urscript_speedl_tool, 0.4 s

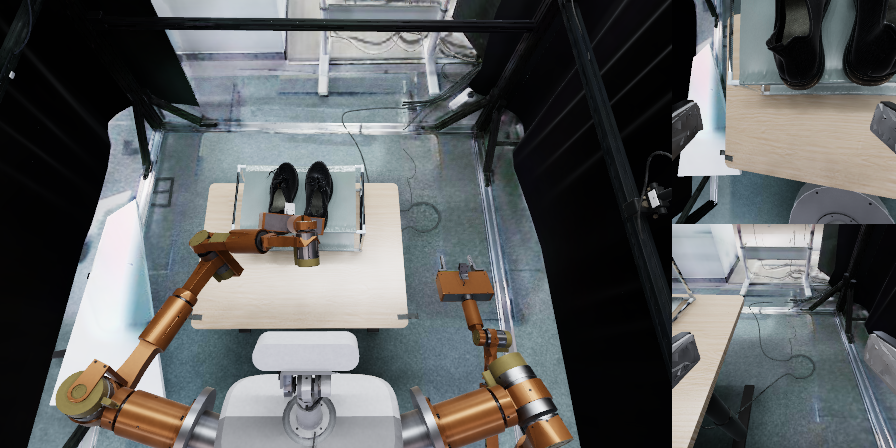R 414 1207 370, -1 37 93, 100 -2 1, 84. L -139 995 411, -29 88 38, 95 31 3, 83. Camera 1414, 1 92 38, 100 -1 0

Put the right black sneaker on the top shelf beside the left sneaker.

halt
